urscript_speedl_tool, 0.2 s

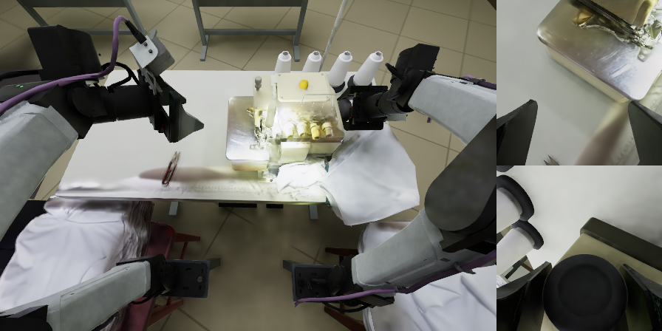R 273 470 386, -8 85 53, 0 53 -85, 65. L -139 343 289, 75 43 50, 56 -3 -83, 87. Camera 554, -2 91 41, 100 2 0

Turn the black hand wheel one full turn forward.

speedl(in_tool([0.000, 0.013, -0.002, -0.72, 0.01, 0.07]), a=5) # right
rq_move(186) # right
speedl(in_tool([0.000, 0.000, 0.000, 0.00, 0.00, 0.00]), a=5) # left
rq_move(1) # left
